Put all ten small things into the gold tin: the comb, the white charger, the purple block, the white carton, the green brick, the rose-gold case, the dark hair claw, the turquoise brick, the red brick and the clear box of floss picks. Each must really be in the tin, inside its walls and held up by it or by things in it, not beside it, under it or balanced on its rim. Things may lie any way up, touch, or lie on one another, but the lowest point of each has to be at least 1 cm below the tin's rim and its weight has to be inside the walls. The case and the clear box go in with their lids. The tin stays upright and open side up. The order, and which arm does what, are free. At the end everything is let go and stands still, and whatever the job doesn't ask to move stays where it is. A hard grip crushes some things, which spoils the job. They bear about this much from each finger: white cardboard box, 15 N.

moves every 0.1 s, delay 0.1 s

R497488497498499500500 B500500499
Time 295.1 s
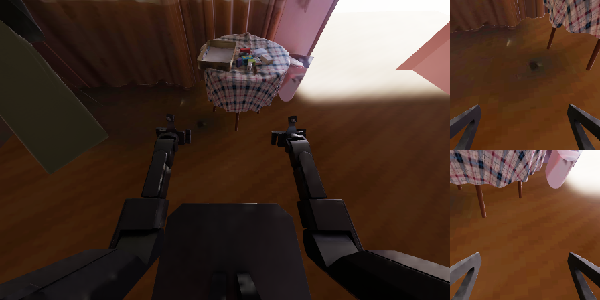C561 R575628349511553584599483498099e581606231 L441626350492551586599514501099e433606232

R497477493495498500500
R493455491495496501500
R493442490495495501500
R495432490496494499500
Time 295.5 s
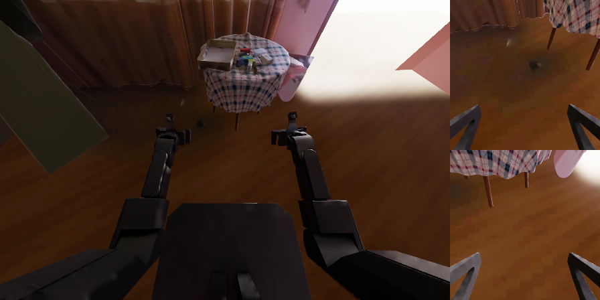C561 R572622344506564576599486504099e582605232 L441626350492551586599514501099e433606232

R494427492495494499500
R493424492496495500500
R492425492496495500500
R492429490495494500500
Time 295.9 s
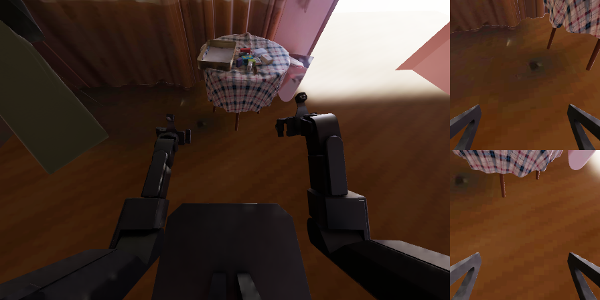C561 R566596337497577564598490516099e593596243 L441626350492551586599514501099e433606232

R493429490496494500500
R503433486494492491500e632346571
R496435481491491492500e586343564
R492433480490492494500e544362549
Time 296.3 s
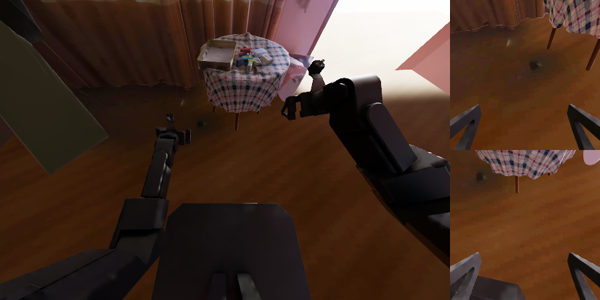C561 R561573332488584553597499523099e622561263 L441626351492551586599514501099e433606232

R493433481492492495500
R494442485494493497500
R494451487494495499500
R500471493
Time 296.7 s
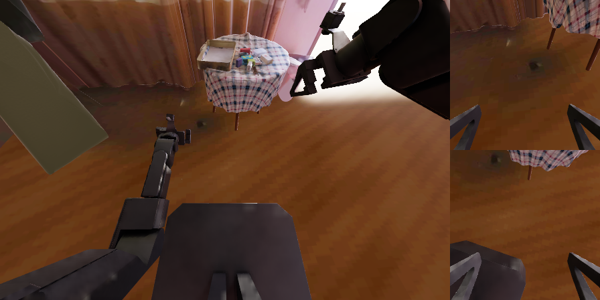C561 R556552326485590540594501534099e630526276 L441626350492551586599514501099e433606232

R505486500
R505502497
R505502497
R505501498
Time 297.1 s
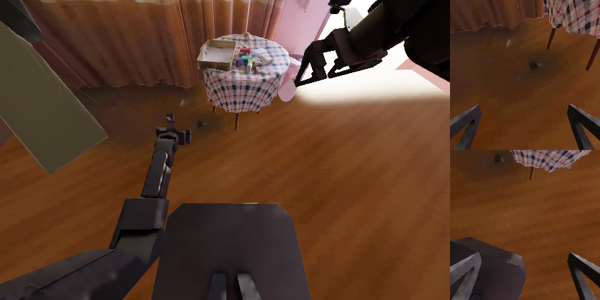C561 R555546326485590540594500534099e629518276 L441626350492551586599514501099e433606232

R505501498
R503501498
R501501498
hold
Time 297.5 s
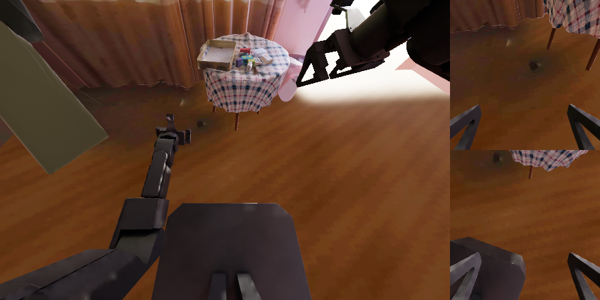C561 R556546325485590540594500534099e630518276 L441626350492551586599514501099e433606232

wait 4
B505501500
B510502500
B515503500
B518504500
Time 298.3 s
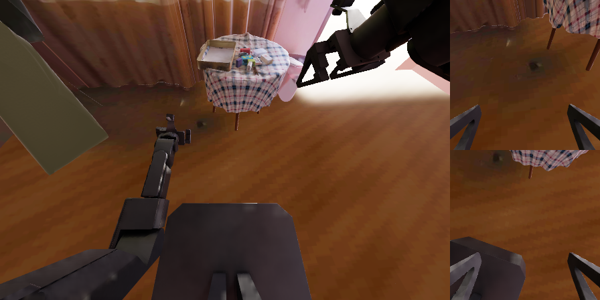C561 R556546326486590540594500534099e630518277 L441626351492551586599514501099e433606233

B520505500
B520505500
B520505500
B520505500
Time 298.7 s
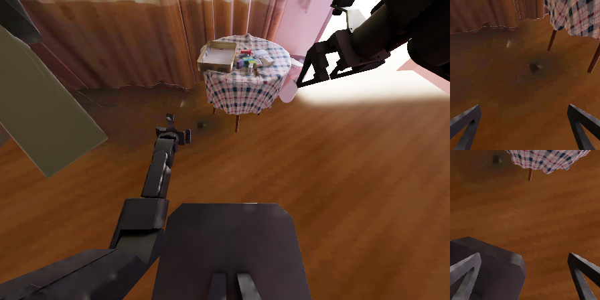C560 R556546327485590540594500534099e630517278 L440625352491551586599514502099e434605234

B520505500
B520505500
B520505500
B520505500
